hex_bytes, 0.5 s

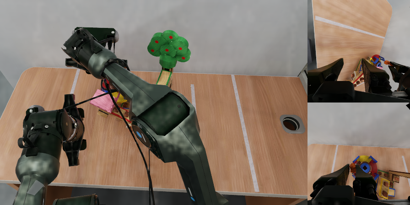R -159 548 519, -3 86 51, 100 3 0, 16. L -198 570 318, -5 88 47, -11 -47 88, 50. Camera 712, 0 81 58, 100 0 0

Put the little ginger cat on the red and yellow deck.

7B37CB8797E07C67DDFFF8008008008008008007F9
